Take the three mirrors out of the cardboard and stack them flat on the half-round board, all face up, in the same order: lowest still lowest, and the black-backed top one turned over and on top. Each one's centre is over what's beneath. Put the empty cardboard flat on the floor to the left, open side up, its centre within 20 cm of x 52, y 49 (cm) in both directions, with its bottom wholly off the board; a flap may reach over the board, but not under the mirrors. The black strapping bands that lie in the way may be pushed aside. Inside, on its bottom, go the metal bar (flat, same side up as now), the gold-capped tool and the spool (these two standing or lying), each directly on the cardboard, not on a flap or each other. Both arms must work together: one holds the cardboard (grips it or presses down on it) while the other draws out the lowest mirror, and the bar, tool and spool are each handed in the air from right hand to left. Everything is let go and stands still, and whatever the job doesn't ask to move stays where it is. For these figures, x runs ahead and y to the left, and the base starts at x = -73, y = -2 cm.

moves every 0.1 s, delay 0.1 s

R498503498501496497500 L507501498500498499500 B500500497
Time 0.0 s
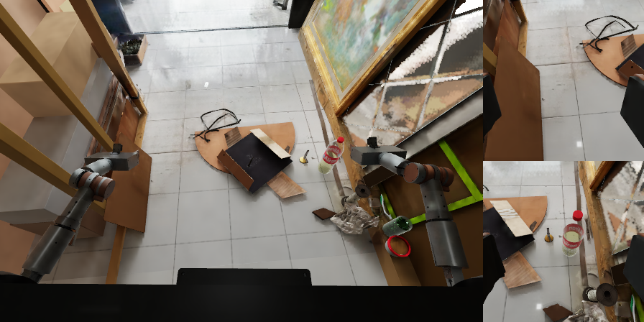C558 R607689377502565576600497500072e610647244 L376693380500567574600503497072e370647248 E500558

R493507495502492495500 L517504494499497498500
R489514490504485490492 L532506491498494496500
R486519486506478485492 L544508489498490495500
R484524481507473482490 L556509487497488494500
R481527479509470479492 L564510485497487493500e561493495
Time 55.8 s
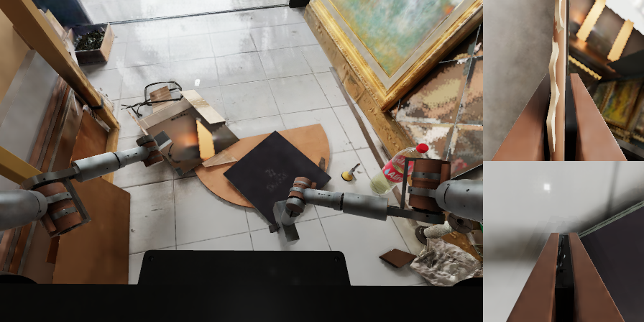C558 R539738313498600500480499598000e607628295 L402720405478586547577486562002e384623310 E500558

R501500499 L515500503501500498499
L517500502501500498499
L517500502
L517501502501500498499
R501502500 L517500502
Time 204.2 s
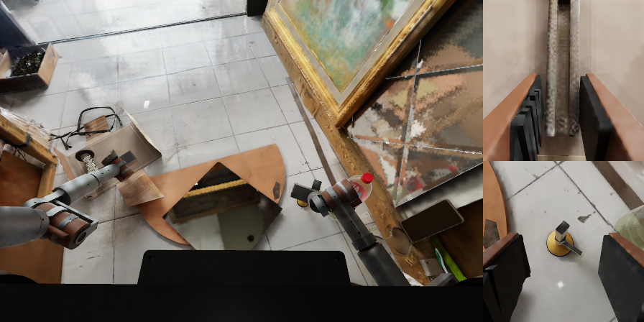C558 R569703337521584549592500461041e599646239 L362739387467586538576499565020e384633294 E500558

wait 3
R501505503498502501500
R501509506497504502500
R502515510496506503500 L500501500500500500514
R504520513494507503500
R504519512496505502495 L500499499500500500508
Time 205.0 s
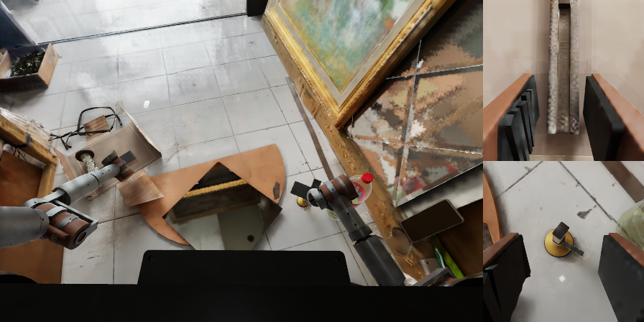C558 R570709340522588543589500455041e597646243 L362738388468586539576499565030e383633293 E500558

R504518511499502501495 L501498499
R503513507e506501510 L503494497
R503509504 L505488494
R501504503500500499462 L507479491
R500501501500500500462 L509472489
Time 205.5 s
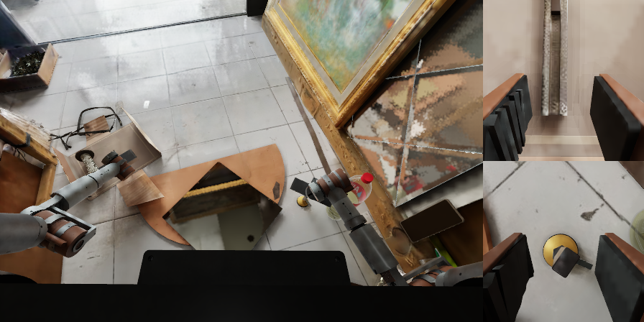C558 R571716344522589540588500452027e597646249 L365733386468586539576499565034e382636288 E500558

R500500500500500500483 L509462489
R501500500500500500486 L508455490
R499500500500499500487 L514454492502504499500
R500501500500499499487 L520454493503507499500
R500496500 L531465491506512498500
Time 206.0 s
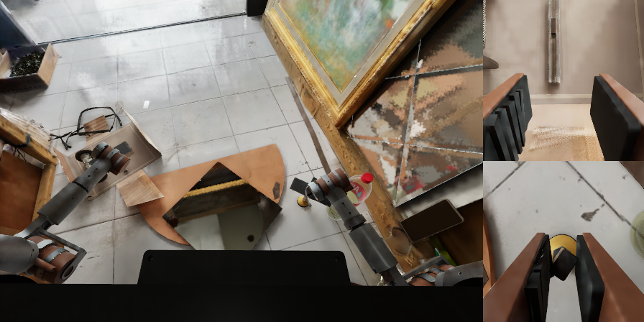C558 R571716344522589540588500452013e597646250 L371710381470586541578497562034e378640274 E500558

R500492500 L542473491508517496500
R498484501500498500490 L551480487509522495500e480503467
R495476501500496500490 L556486486510525495500e476500468
R488469502499488500490 L557487485510525496500
R481463503498481500490e514501512 L557487485510524496500
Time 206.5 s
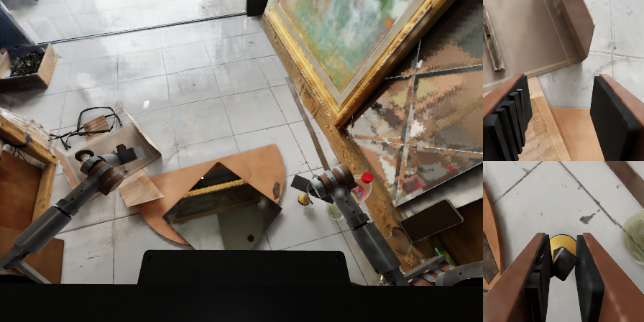C558 R570708344520590540590499457013e598646251 L397697376496578562595483527034e369642259 E500558

R475461504498475500490 L558486486510525495500
R470459506498470499490 L558487485510525495500
R468463507497468499490 L557487486510525496505
R466467507497466499490 L558487486510525496505e476489511
R465474507497464499490 L557486486511525496500
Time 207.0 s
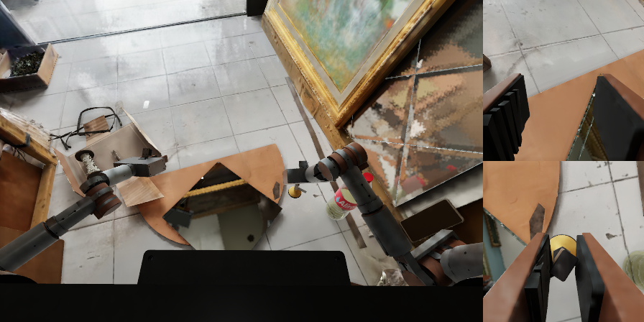C558 R554688346498592539599497511013e604644263 L430688368536563569593474475038e359639254 E500558

R464479507497463499490 L557486487511525495500
R464480508497463499490 L557486487510525495500
R462479508497463499490 L558486487510525496500
R463480507497463499490 L557486487511525496500
R463480507496463499490 L557485487511525496500
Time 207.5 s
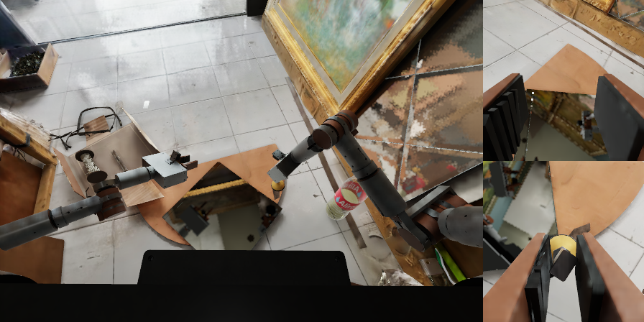C558 R533676348476595522566499575013e605636286 L462680360572544553567476430039e352632271 E500558

R463480507496463499490 L556485488511525496500
R463480506496463499490 L557484488511525496500
R466482506497466499490 L552485490510522497505
R468482506497469499490 L544488492509519497505
R477487504498478499490 L531492493506513497500e524495522
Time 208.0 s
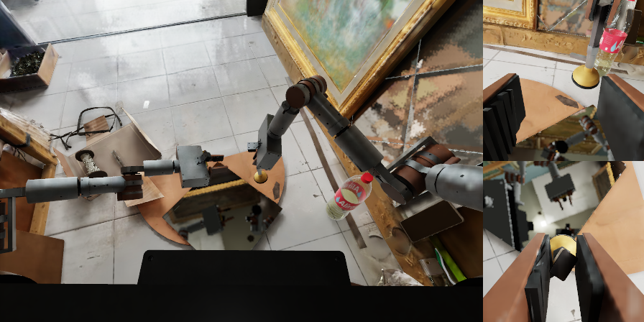C558 R515667351472596496502505600013e593619306 L491672352593530523527489404043e359622298 E500558

R485490503499487500490 L519495497504508499500e517502509
R493495501499494500490 L510497499502504500500
R498499501 L502499501
hold
hold
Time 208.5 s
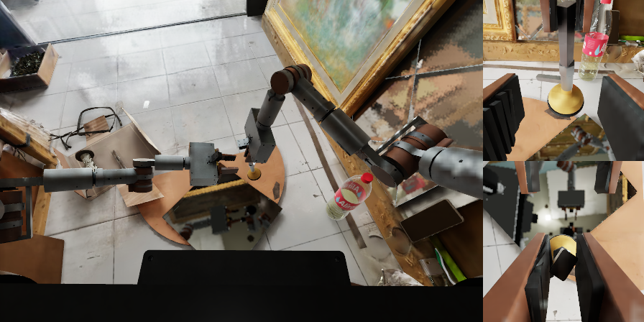C558 R509664352474596489484507598013e586611311 L499670350595527514516494402044e367621304 E500558

hold
hold
L507501500
L514501500
L521501500
L525502500500500499500e524513496
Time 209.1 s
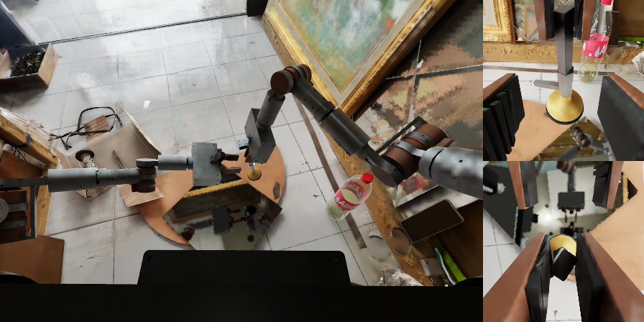C558 R509664352474596489484507598013e586611311 L503670350595527514516493402044e370622305 E500558

L525503501e525514494
L522505503
L517504502
L512502501
L506502500500501500460
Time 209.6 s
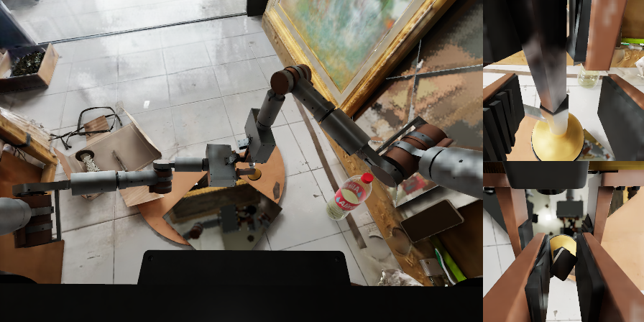C558 R509664352474596489484507598013e586611311 L514673351595527514516492402044e380626304 E500558

L502501500500501500460e503504496
L500500501500500500477e502505495
L500500501500499500485
L500500500500500500485
L500500500500500500485
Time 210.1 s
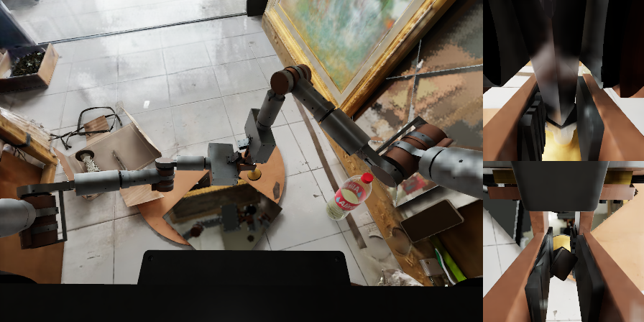C558 R509664351474596489484507598013e586611311 L515673351595527513516493402016e382627303 E500558

hold
hold
hold
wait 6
R500500500500500500515
R500500500500500500515
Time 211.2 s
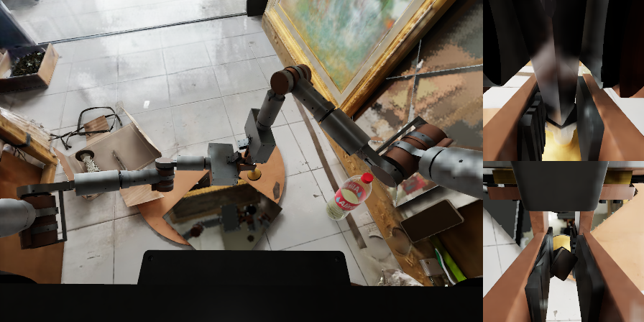C558 R509664351474596489484507598017e586611311 L515673351595527514516493402016e382627303 E500558

R500500500500500500506
hold
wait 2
R501496500500500500509
R502493501500500500509
R505483503 L495499499
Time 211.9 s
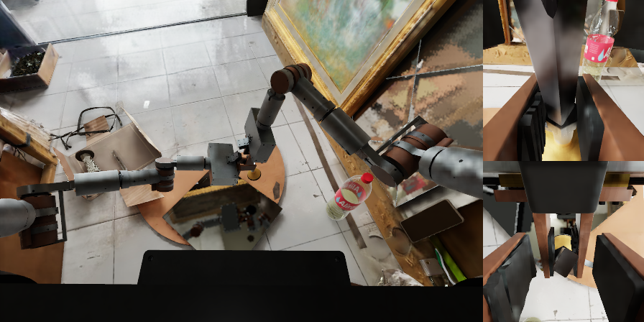C558 R509663351474596489484507598035e586611311 L515673352595527514516493402016e382627303 E500558

R508473504 L491498499
R516477508501507500500 L480498502500497500490e483506486
R524484511501514500500 L469499505500493501490e474508478
R537503514500523499496 L456502512499487502490
R545519517499531499500 L448504517498482502490
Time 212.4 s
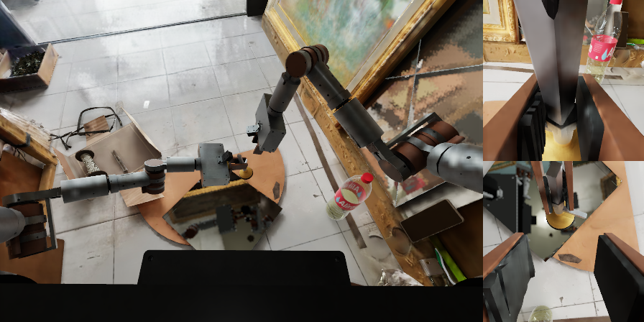C558 R518653355472596494500506600035e592611313 L505671353594528521524493403016e374630296 E500558

R551530516499536498494 L444506519498479503490
R554534517499538498495 L441507520498478503490
R554535517499538498494 L441508520498478503490
R554535517499539498495 L441507520497478503490
R553535516499538498494 L441508519497478503490
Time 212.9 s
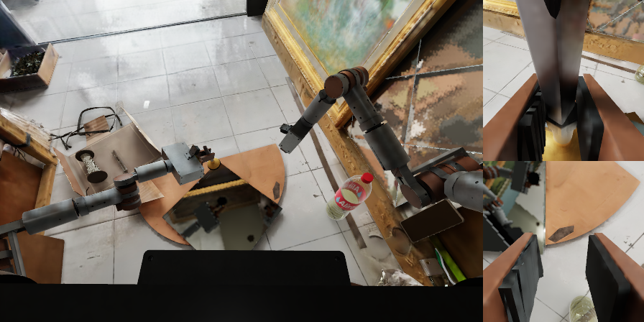C558 R545668365477597511566507575026e608625303 L474674365576534555561492421016e360635276 E500558

R554535516499538498495 L441507521498478503490
R553534516499538498494 L443509520498479502490
R553534516499538498494 L443513518498481502490
R553535516499538498493 L444518518499483502490
R551535515498538499495 L446523517499485502490
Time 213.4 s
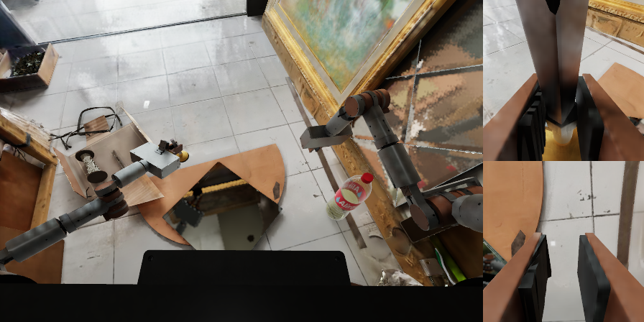C558 R575686376493597522599505509015e613633293 L442679377548539579586494450016e360639258 E500558

R547539513499535499495 L445526516498485501490e516507484
R542543510499532498500 L446528515498486501490
R537550506499529499500 L445527516499487502490
R531553504499526499500 L446527516499487502490
R528552501498523499500 L445527516499486502490
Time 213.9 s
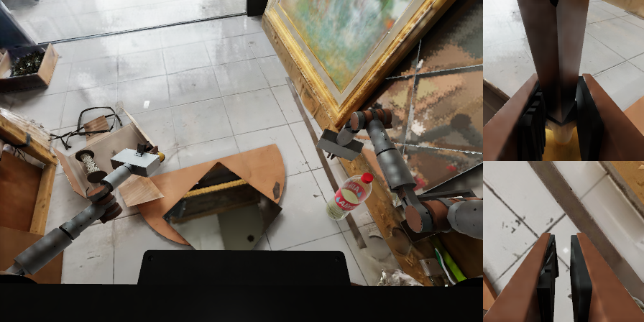C558 R599711381509598519585502448007e610633292 L412694385525543587597496475016e372643250 E500558

R524547501499520499500 L446527516499486502490
R517533501500515500492 L446528516499486501490
R510519501500509500492 L449527516499487501490
R505509501499504500500 L457526514499489500490
L464526513499491500490
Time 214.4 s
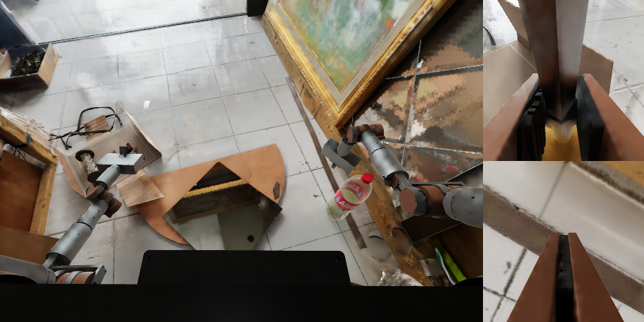C558 R609730382515598515567501426000e607629300 L383709394502545589600500498016e394646258 E500558

L478523512500494500490
L488519510500497499490
L493514507
L496508505
L498504502
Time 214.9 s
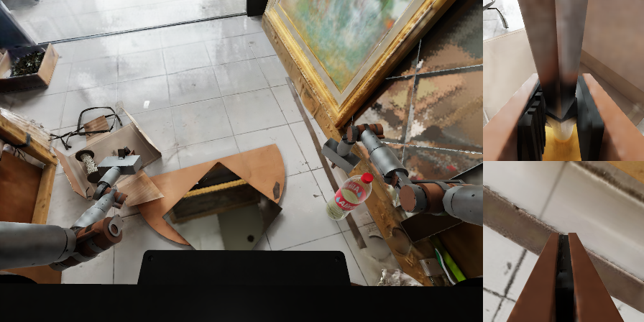C558 R609730382515598514567501426000e607628301 L376720398497546589600500504016e404641275 E500558

hold
hold
hold
L500501501
L500502501
L500502500
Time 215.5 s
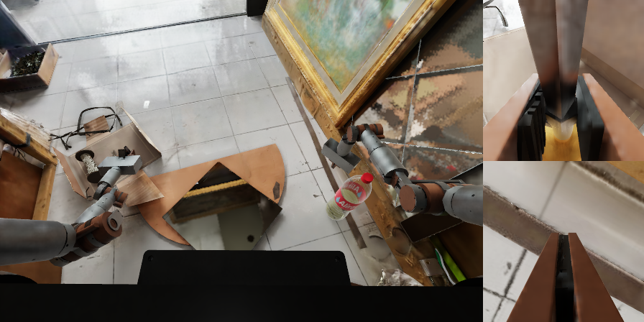C558 R609730382515598514567501426000e607628301 L376721398496546589600500504016e404640277 E500558

L500503500
L500503500
L500502500
L500502500
L500503500
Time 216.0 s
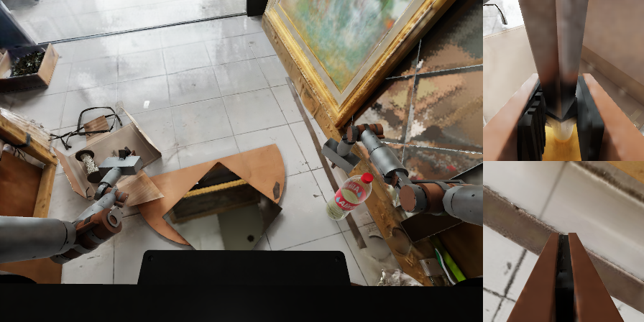C558 R609730382515598514567501426000e607628301 L376722398496546589600500504016e404640278 E500558

L500503501
L500502501
L500502500
L500503500
hold
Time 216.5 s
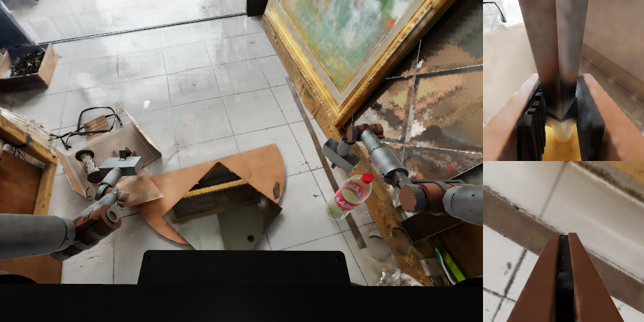C558 R609730382515598514567501426000e607628301 L376724398497546589600500504016e403639280 E500558

L500501500
L500502500
L500503500
L500503501
L500502501
